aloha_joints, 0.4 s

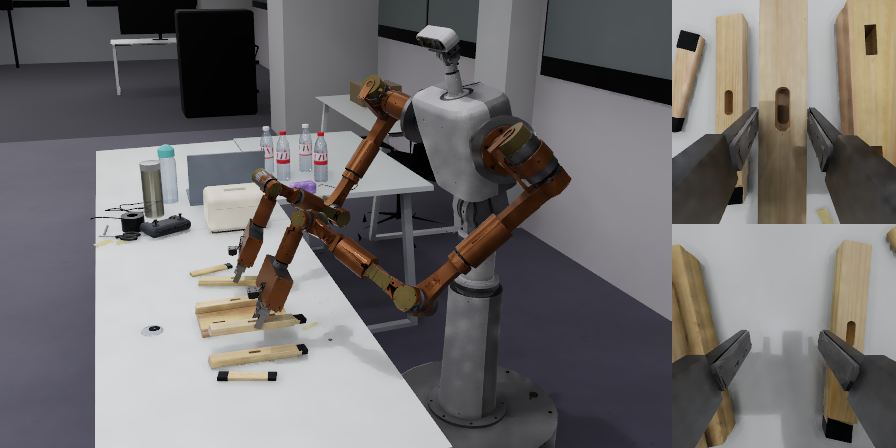R joints 150 -97 -92 -81 -10 101 33, 702 -185 69, 40 -9 -91, -24 -97 -1, 52. L joints 25 96 -50 -76 -11 96 -54, 710 117 72, 40 -2 -91, -8 -100 -2, 33. Base. Camera 1027 1634 891, -31 -89 -34, -94 33 0
[0.435, 1.681, -0.881, -1.328, -0.189, 1.675, -0.936, 0.40, 2.626, -1.686, -1.600, -1.412, -0.169, 1.766, 0.568, 0.62, 0.000, 0.000, 0.000]

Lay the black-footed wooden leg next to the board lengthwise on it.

[0.282, 1.837, -0.858, -1.072, -0.189, 1.643, -1.036, 0.27, 2.523, -1.614, -1.541, -1.513, -0.150, 1.778, 0.573, 0.61, 0.000, 0.000, -0.003]
